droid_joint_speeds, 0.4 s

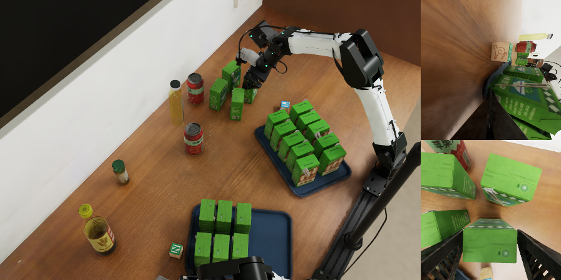R joints -9 127 103 -41 -9 -18, 529 -298 91, 42 8 -90, 20 -98 0, 79. L joints 44 128 64 -50 60 28, 301 339 19, 46 -76 -46, 23 -40 89, 0. Camera 78 580 1101, 33 -47 -82, -82 -58 0

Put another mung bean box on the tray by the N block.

[0.00, 0.02, -0.04, 0.06, 0.00, 0.00, 0.21, 0.00, 0.00, 0.00, 0.00, 0.00, 0.00, 1.00]
